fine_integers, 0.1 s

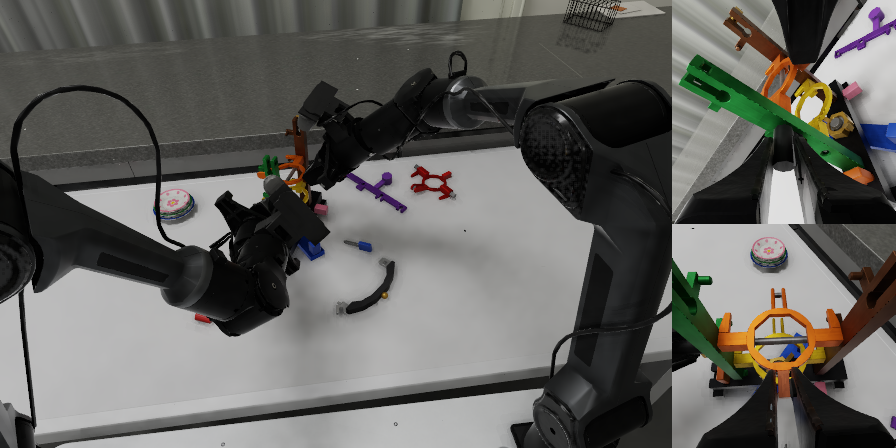R 397 -30 143, 28 64 -71, 92 -40 -1, 7. L 336 40 131, 96 -10 -25, -26 -58 -77, 15. Camera -172 -31 582, 72 -4 -70, -9 -99 -4
39702,-3046,14276,-21580,-14038,-8778,735,33639,4019,13059,-18823,10610,-15292,1453

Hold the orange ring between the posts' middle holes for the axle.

39326,-2750,14268,-21459,-14181,-8653,0,33536,4051,13147,-18495,10780,-15258,0
